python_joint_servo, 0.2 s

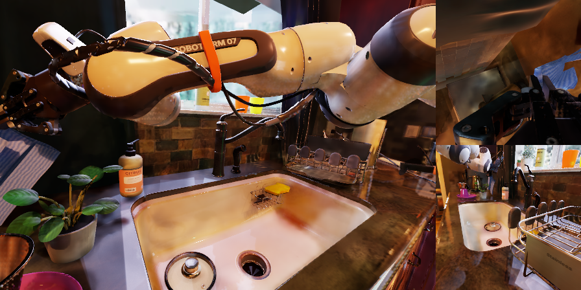R joints 35 65 32 -50 -19 169 -93, 607 769 231, 40 77 -50, -39 -35 -85, 9. Camera 119 609 281, 82 -54 -20, -54 -84 7
arm.servo_j([0.609, 1.129, 0.553, -0.872, -0.323, 2.943, -1.627])
arm.gripper.move(0.009)

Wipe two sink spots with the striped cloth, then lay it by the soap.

arm.servo_j([0.479, 1.131, 0.678, -0.987, -0.328, 2.990, -1.765])
arm.gripper.move(0.001)
